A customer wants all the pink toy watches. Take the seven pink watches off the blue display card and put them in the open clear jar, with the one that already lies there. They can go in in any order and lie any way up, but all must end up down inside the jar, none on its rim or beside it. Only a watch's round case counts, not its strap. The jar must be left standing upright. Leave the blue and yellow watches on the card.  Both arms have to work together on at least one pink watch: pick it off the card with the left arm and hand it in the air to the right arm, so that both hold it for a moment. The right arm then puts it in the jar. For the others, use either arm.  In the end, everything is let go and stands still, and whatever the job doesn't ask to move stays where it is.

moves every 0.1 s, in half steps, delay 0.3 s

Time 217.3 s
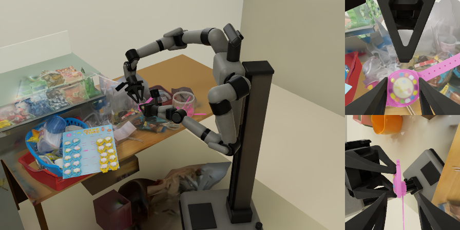C534 R453767669536566434442571540037e509697721 L455770665431520570573524564038e561771584

R520524460
R527536452
R524534464
R514524477
R505512492500502500463
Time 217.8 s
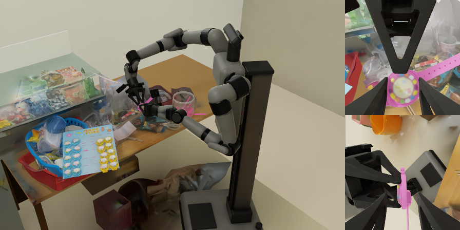C534 R455768664535567434441570540037e509698721 L455770665431520570573524564038e561771584

R502506496500502500463
R502502498500500500477
R500502500500500500491
R500502500500500500491
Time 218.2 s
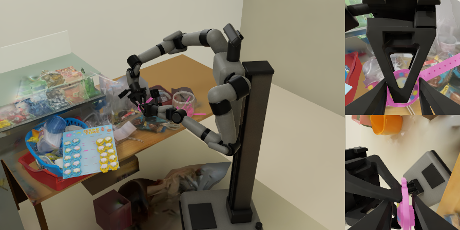C534 R457772660536566434442571540017e509701721 L455770665431520570573525564038e561771584

R500502500500500500491
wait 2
L500500502500500498514
L500500500500500498513
L500498502500500500510
hold
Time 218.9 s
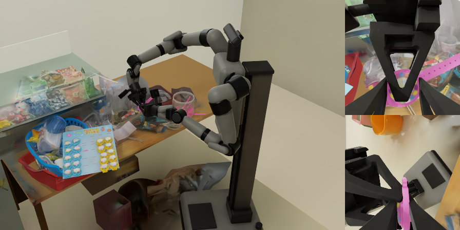C534 R457772660536566434442571540010e509701721 L455770665431520570572525564039e561771584

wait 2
R495492510 L505512492
R490482517 L510518483
R490468543504500502491 L521524466
R488454565507498507491 L532524459
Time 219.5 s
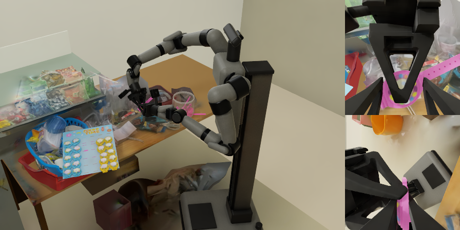C534 R457772660536566434442571539010e509701721 L455769665431520570573525564049e562771583

R519472588515498512491 L543514456e539488450
R555494594519496514491 L547504456e540482446
R584514601524494516491 L534496463
R589520611530494519491 L524500476
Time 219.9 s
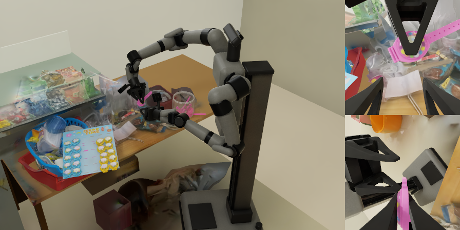C534 R456767668535568436440569541010e512696723 L459772658431520569572525564049e566771579

R592518610532494521491 L515502489
R586512609534492525491 L507500495
R587512611536492526491 Le490492481
R589514611534492525491 Le486490479
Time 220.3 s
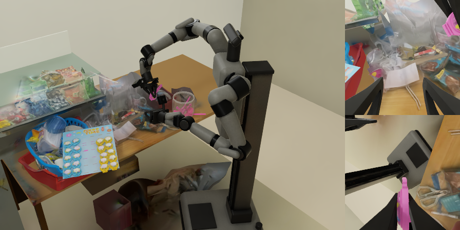C534 R473770687531582451431554547010e528686733 L464772652431521570573525564049e571768572

R588514609534492525491
R588512609532494523491
R586512603530494521491
R584514601528494521491
